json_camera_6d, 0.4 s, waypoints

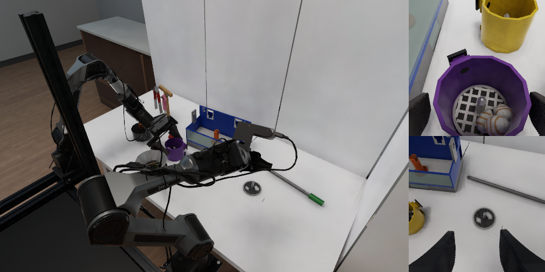R 115 65 741, 30 9 95, 92 25 -31, 44. L -131 41 1087, 71 71 5, -49 54 -69, 97. Camera 764, 0 -78 -63
{"right": {"position": [0.115, 0.065, 0.741], "rotation": [0.269, -0.963, 0.011, 0.916, 0.252, -0.312], "gripper": 0.044}, "left": {"position": [-0.131, 0.041, 1.087], "rotation": [0.512, -0.459, -0.726, -0.489, 0.540, -0.685], "gripper": 0.097}}

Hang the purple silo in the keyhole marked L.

{"right": {"position": [0.115, 0.064, 0.741], "rotation": [0.275, -0.961, 0.015, 0.916, 0.257, -0.309], "gripper": 0.044}, "left": {"position": [-0.130, 0.042, 1.084], "rotation": [0.504, -0.459, -0.732, -0.490, 0.545, -0.680], "gripper": 0.098}}
